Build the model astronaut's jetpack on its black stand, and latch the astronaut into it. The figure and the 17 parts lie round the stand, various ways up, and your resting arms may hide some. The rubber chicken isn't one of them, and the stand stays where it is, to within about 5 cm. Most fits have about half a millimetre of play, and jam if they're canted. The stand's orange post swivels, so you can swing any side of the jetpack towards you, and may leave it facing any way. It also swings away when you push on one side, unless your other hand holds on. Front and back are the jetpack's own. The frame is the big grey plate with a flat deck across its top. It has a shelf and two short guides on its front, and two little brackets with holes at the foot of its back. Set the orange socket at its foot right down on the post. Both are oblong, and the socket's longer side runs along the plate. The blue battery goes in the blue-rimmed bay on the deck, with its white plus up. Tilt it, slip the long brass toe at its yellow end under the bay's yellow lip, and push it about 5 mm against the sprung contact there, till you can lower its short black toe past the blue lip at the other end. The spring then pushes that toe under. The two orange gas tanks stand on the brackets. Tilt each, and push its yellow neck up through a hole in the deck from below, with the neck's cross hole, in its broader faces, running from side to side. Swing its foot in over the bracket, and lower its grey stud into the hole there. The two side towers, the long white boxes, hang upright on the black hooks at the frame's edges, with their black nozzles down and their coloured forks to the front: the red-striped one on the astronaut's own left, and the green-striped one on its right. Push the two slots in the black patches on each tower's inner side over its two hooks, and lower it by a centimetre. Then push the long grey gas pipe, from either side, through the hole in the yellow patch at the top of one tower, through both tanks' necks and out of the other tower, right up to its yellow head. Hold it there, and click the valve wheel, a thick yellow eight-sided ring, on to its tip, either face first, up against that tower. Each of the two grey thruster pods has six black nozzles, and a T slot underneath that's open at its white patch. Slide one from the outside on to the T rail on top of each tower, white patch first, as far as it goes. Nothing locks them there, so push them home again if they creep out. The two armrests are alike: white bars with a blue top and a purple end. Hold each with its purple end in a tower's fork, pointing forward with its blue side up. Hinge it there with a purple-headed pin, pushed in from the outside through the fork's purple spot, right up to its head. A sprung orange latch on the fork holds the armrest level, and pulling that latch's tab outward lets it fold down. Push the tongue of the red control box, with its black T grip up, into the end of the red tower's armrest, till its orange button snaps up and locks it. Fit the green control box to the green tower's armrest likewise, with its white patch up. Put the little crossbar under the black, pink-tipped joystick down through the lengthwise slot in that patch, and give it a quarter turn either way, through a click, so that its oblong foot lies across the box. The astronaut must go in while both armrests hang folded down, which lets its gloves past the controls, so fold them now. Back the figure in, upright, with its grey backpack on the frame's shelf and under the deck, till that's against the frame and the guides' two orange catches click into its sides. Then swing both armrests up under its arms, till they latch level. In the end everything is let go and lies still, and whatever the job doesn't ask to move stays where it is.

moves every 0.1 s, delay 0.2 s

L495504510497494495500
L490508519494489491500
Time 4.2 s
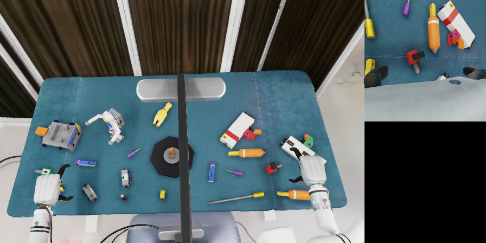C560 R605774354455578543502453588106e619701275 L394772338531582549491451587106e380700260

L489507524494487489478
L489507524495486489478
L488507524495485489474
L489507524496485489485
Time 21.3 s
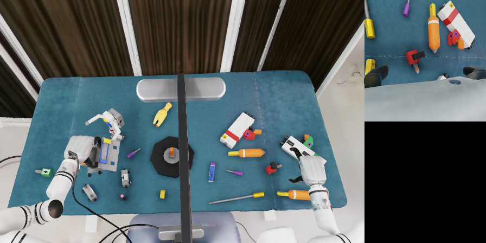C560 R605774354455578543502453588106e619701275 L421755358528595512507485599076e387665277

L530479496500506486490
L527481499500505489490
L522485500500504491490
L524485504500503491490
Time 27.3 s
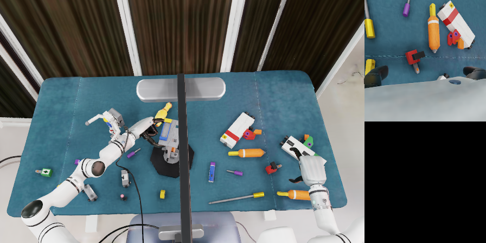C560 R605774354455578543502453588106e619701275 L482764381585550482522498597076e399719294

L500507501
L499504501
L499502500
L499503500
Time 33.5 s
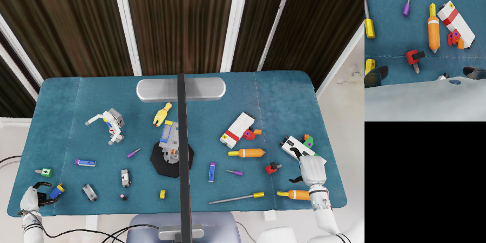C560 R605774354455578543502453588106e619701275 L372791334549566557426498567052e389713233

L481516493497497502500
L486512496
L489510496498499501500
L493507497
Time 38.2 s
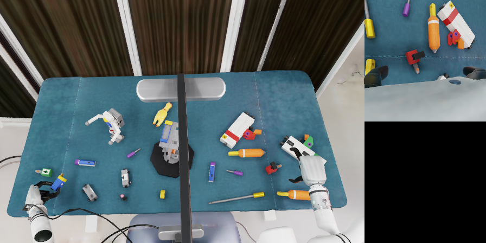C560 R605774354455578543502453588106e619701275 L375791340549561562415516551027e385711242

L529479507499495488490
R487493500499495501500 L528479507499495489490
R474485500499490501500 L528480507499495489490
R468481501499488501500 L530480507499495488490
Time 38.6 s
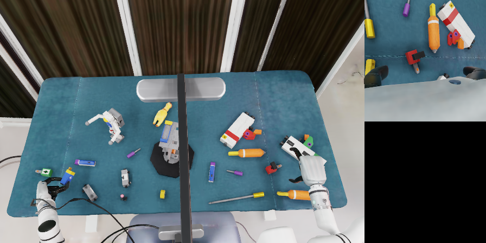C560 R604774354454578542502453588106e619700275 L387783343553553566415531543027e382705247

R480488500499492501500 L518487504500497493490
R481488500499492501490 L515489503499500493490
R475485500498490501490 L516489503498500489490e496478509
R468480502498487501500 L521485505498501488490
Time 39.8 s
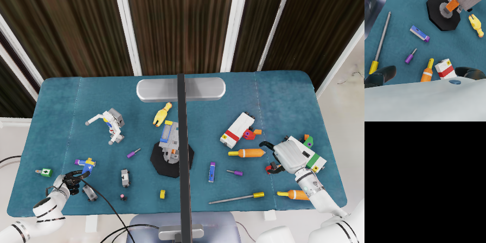C560 R575756354439578517468457584085e617680284 L409770347567536564433566533027e379686260

R482488501500492499500 L516488503496498495490
R481487501500492499492 L518488502496497495490
R475483501500489499492 L527486501494496493490
R469479502501486499500 L535482502493496491490
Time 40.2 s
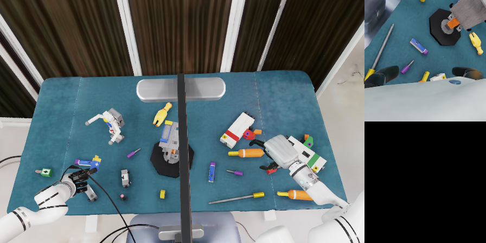C560 R566750354438578508457457579076e615674287 L418766348568534565439576524027e381679267

R470480502501487498494 L533482501494496492490
R471480501501488498493 L532482501495496492490
R471480501500488498500 L534482500495496492490
R480487501500491498500 L523487500496497495490
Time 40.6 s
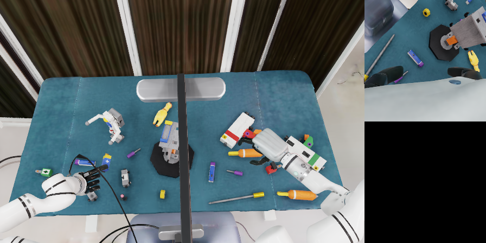C560 R554742354438579497443458571063e611667290 L430760348568532566448585512027e383675275

R480487502502491498493 L523487500497498496490
R476485501501490497493 L527486499497496494490
R471480502502488497500 L535482498497497492490
R480486501502491498500 L524489497498499495490
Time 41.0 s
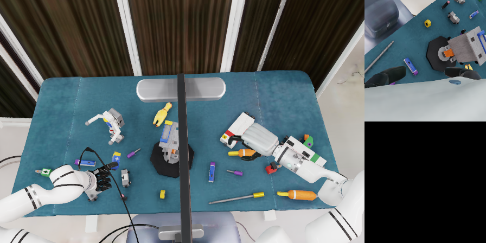C560 R545736353441580489433459562055e607662293 L441754348566530569455589505027e385673281

R481487501502492497500 L525489497498499495490
R476485501501490496500 L529486495497498493490
R470480501502488496500 L536482495497499492490
R480487501503492497500 L524489497498499495490
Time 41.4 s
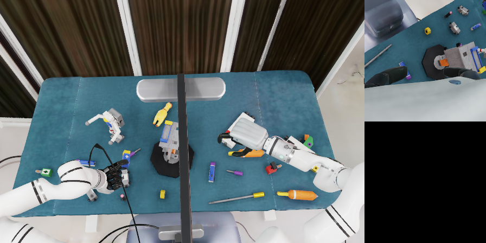C560 R536730353446582482424461552053e603658295 L451749348566526570463593500027e388672285

R480487501503492496500 L524489496497500495490
R476486501502490495500 L529486494495500494490
R470481502504488494500 L535482494494500493490
R480488501503492496500 L524488496496500495490
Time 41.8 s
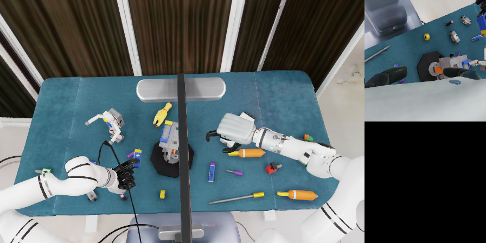C560 R527724353452585477416464541053e599654297 L462744346567524570471596495027e391671290

R479489500503493496500 L523488495495501496490
R474488500502492494500 L528486493493501495490
R468484499503489493500 L535482493492501494490
R478489500503492495500 L523488495494500496490
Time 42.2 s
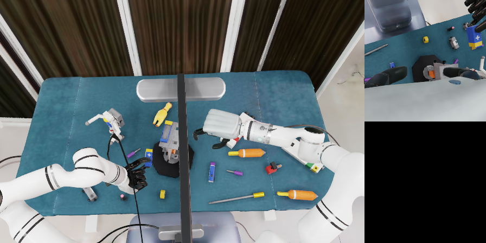C560 R517719353460588475410468530053e594651299 L472739345569524568478597488027e395670296

R478495499503493495500 L523488494495501497490
R477498498501493494500 L524487492494501498490
R476497496501493494500 L526486491494502497490
R481498497502494495500 L520489493495501498490
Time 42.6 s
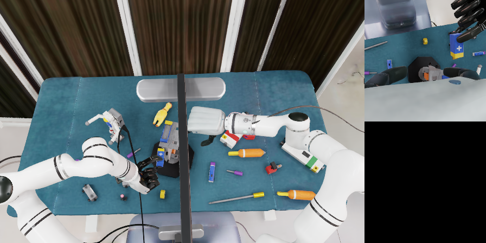C560 R507715352470592473405475519053e589648301 L483733343570527566483596479027e401669302

R486499498501495496500 L515492495496501498490
R490504498500497496500 L513494495497501499490
R494507498499498496500 L510495496
R496508497498498497500 L509495496498501499490
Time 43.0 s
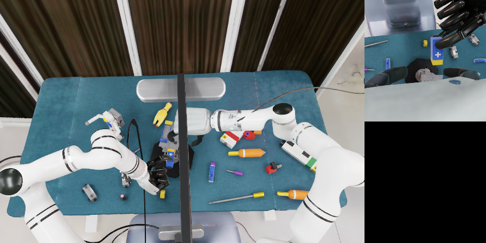C560 R500715351478594473403481511053e584647304 L490729341572528563485595474027e406668306

R496507498499498497500 L507497496
R496506497499499497500 L507497496498500500490
R496505498499499497500 L507497496498501500490
R497506498499499497500 L507497497498501499490
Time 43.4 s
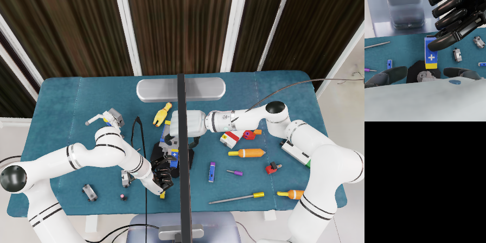C560 R498717350483594471402485509053e581647306 L493728340572529563486595472027e408668307

R498504499 L504498497
R499502500 L502499498
hold
hold
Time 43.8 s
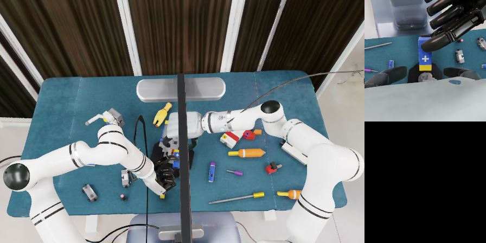C560 R497719349486594470401488508053e580647306 L495727339573530562486594470027e410667308

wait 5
R499509497499499500500
R498516495
R498514495498499501500
R497509496
R497509497
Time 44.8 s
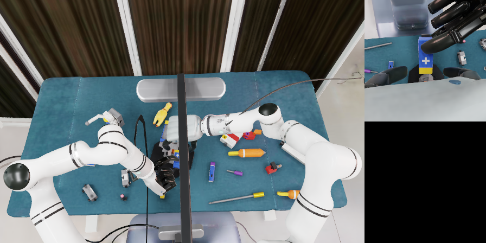C560 R497723348487594469401489507053e580648308 L495727339573530561486594470027e410667308

R498509496
R499505497
R498504498
R498505498
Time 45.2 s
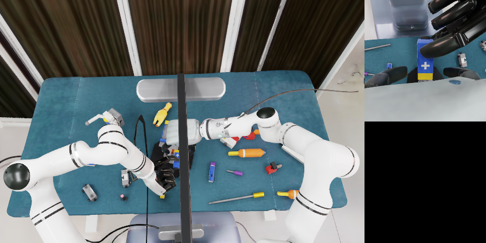C560 R496727347486594468401488507053e580650309 L495727339573530561486594470027e410667308

R498506497
R498506497
R498504498
R499502499499500500460
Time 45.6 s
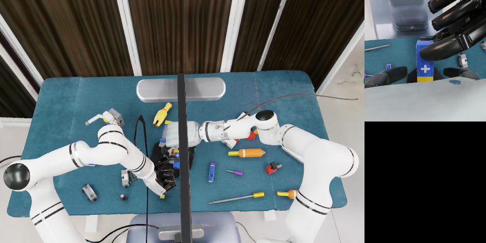C560 R496729346486594468401488507053e580651310 L495727339573530561486594470027e410667308

R499500499500500500460
R500500499500500500478
R500499499500500500486
R500499500500500500486
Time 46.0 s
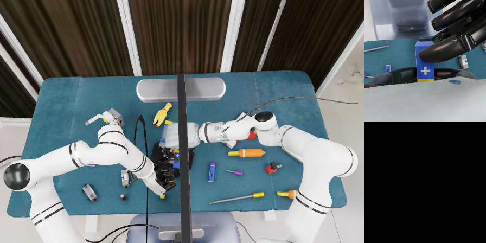C560 R496730346486594468401488507021e580651311 L495727339573530561486594470027e410667308

R500499500500500500486
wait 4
L500500500500500500533
L500500500500500500533
L500500500500500500522
L500500500500500500506
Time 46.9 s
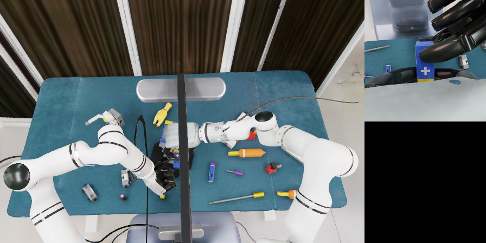C560 R496730346487594468401488507021e580651310 L495727339573530561487594470036e410667308

hold
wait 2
L492497493
L485494487
R492503512501501500490 L481493487
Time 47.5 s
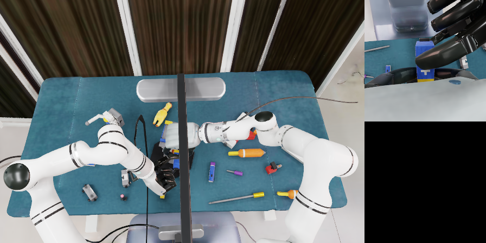C560 R496730346487594467401488507021e580651311 L495726338573530561487594470047e409667308

R484507524503501499490 L482494489
R482508524 L485495491
R488509524502502498490 L477497490500496501500
R492511528503504497490 L468497489500493500500
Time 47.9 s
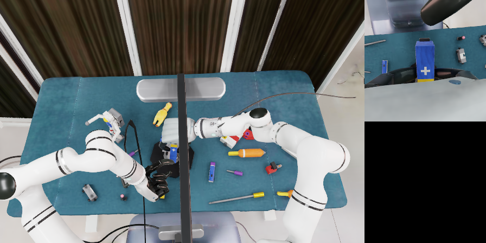C560 R491731352486594470401488509021e577653314 L489724333574530561487595470047e403665302

R494511530504504497490 L463498489501493500500
R494513529503504496490 L463504498501491502500
R495516528502504496490 L463510506500489503500
R495517528502504496490 L464511510500488503500
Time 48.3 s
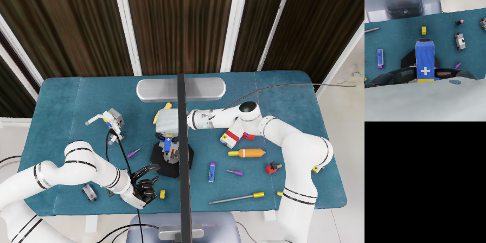C560 R488734364488596475401491514021e571657318 L478723329568529567489595470047e395664292

R497519526501504496490 L466513513500489503500
R497521525501503495490 L468515515500489503500
R497523524501503495490 L468516515500489503500
R497515513501501497490 L480510508500494502500
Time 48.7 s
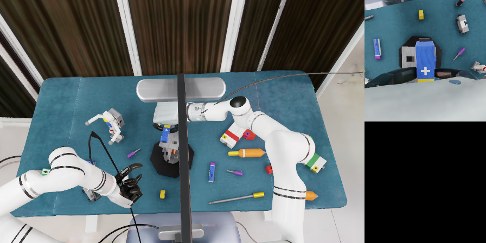C560 R486741376491597478402496520021e564662323 L464727332556531576490594468047e390664283

R499512505499500498490 L481511510501495502500
R500512505 L476515515501493503500
R500515505499500498490 L470519517500491503500
R500511502 L482511510500495502500
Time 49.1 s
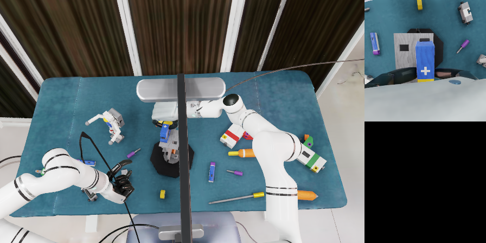C560 R485746382494598479403499522021e559667325 L455732337548532582490594469047e388666280

R501505500 L482511510499495502500
L477514514499494503500
L471518518499493505500
L482512510499495503500
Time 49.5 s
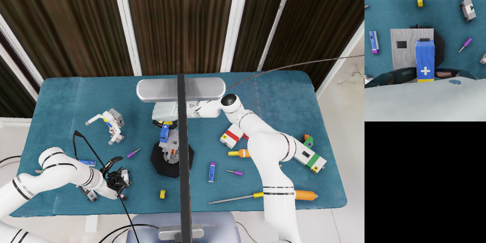C560 R485749383495597478403500523021e557670326 L446737342540533585490594468047e387668279

L483511510498496503500
L477514514498495503500
L473516516498494504500e499513506
L482511509499496503500
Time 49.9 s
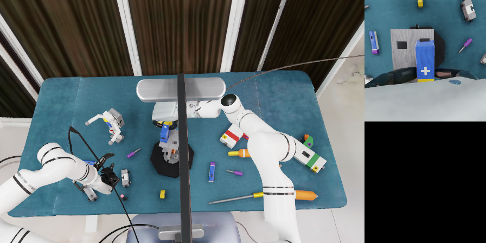C560 R485749383495597478403501523021e557670326 L438742348532536587488593466047e387670281

L486509506499497502500
L485509506499497502500
L484509507499497502500
L488507505499498502500
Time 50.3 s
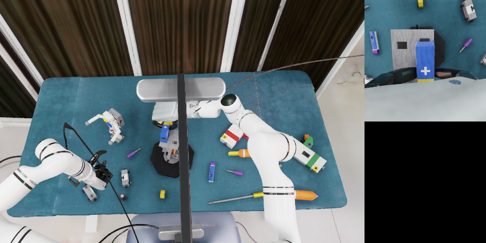C560 R485749382496597478403501522021e557670326 L430746352526539589486592464047e386673283

L490505504499498502500
L492504503
L493504503499499501500
L493505502
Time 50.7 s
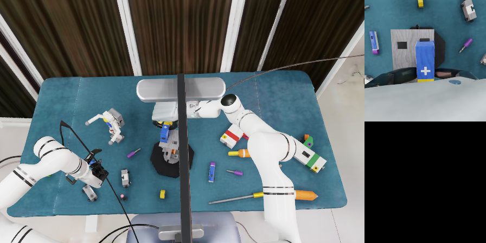C560 R485749382496597478403501522021e557670326 L426748354522540589485592463047e386674284

L493505502499498501500
L493504502
L496503501
L498502500
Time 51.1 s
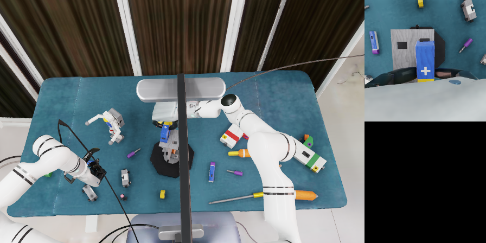C560 R485749382496597478403501522021e557670326 L423749355520541589485591462047e386675284

hold
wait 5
R500504501499502501490
R500508501499503501490
R500508501
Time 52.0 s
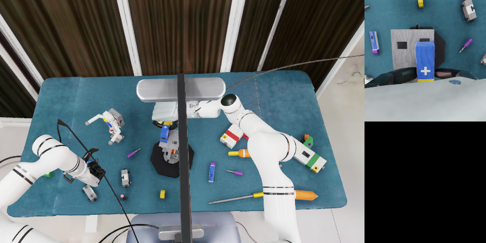C560 R485749383495597478403501523021e557670326 L422750355520541589485591461047e386675284

R499506500501501501490
R499505501
R499505500
R500503504501501500490
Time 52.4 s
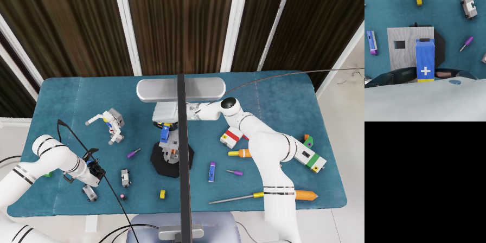C560 R485752383495598479403500524021e558671327 L422750355520541589485591461047e386675284

R501502506502500499490
R502501508503500499490
R502501507
R501501504
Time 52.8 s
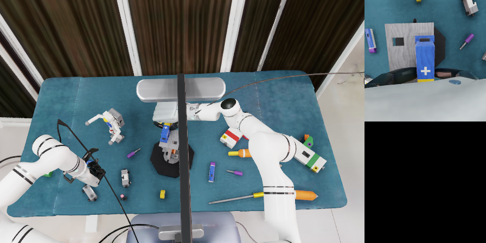C560 R485753384495598481403500525021e558672327 L422750355520541589485591461047e386675284

R503501506502501500490
R503502507
R503501506
R502500504
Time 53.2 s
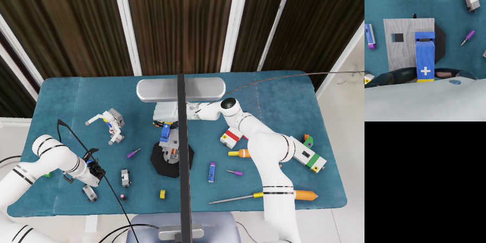C560 R485753386496599483403500524021e557673327 L422750355520541589485591461047e386675284

R502501502
R502501502
R501501502
R502500503
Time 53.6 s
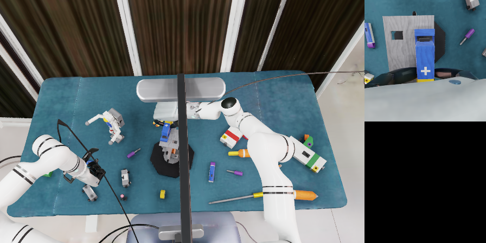C560 R486753387495598483403499524021e558673327 L422750355520541589485591461047e386675284

R501500502
R501500502
R501500502
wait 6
R500501501507501498490
R500503501513501496490
R502501501509502497490
R504501500505502499490
R503501500505501499490
R502502501504501499490
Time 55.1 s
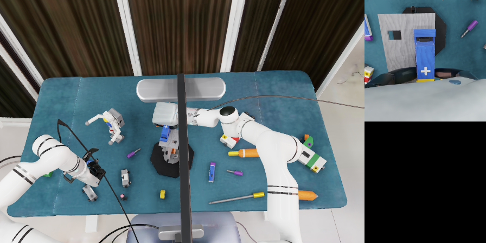C560 R485755386499600496403499524021e562672327 L422750355520541589485591461047e386675284

R500502498
R499502496
R499501494
R499501493498500500490
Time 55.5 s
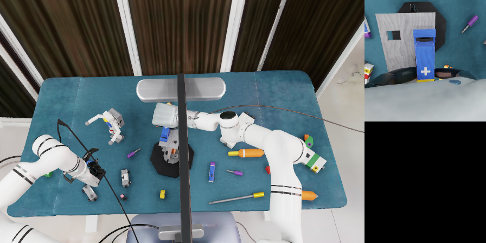C560 R485755386499600501403499525021e566673326 L422750355520541589485591461047e386675284

R498501494
R498501495
R498501495
R497501495
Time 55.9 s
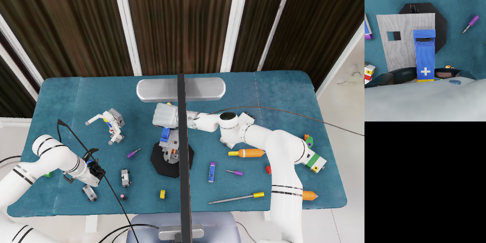C560 R486755386499600501404499527021e566673326 L422750355520541589485591461047e386675284

R497501495
R498501496
R499501497
R499501498
R499501498
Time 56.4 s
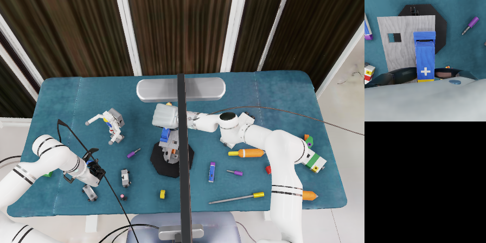C560 R485755385499600500403499526021e566673326 L422750355520541589485591461047e386675284

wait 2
R500501499500500500526
R500501499500500500526
R500501499499500500516
R499497502500500501505
R499497502
R499498501
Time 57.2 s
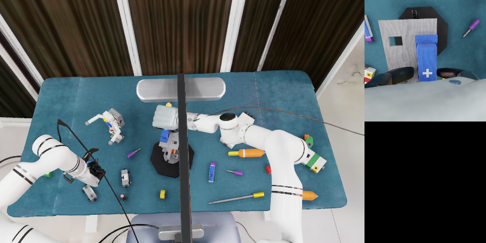C560 R486756384500600499403500526033e566673326 L422750355520541589485591461047e386675284

hold
R500488501
R500478501
R499472502
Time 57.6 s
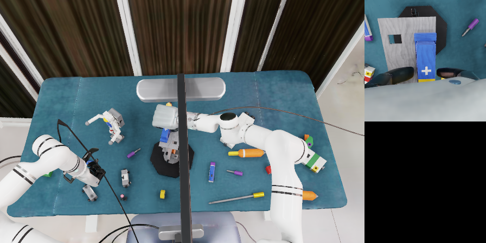C560 R485755384499600499403499526033e566672326 L422750355520541589485591461047e386675284

R499473500
R504474500494499496500
R507475500487498492500
R514482502487496488500
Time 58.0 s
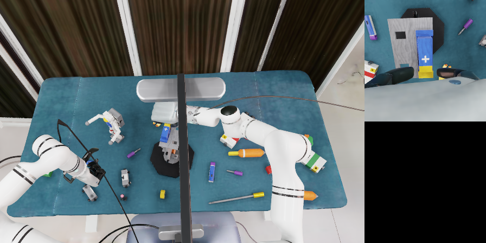C560 R485745384499600495404500527033e562665324 L422750355520541589485591461047e386675284

R518494497486495488500
R528509495487501489507
R534515495489506491507
R528513497492506494505
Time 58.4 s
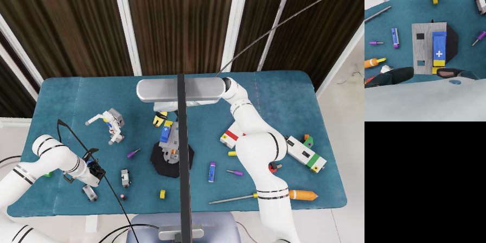C560 R491738385511596475405518525034e548663323 L422750355520541589485591461047e386675284

R526513499494505497508
R528517497494506499508
R535520498493507499506
R522512499496505500500
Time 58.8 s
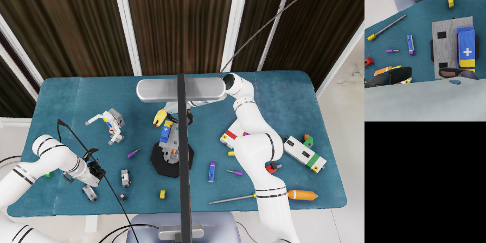C560 R502744384516592464408527530040e549667324 L422750355520541589485591461047e386675284

R521513499497504503508
R525516498496503506507
R534520498495505506505
R520514497497503504500
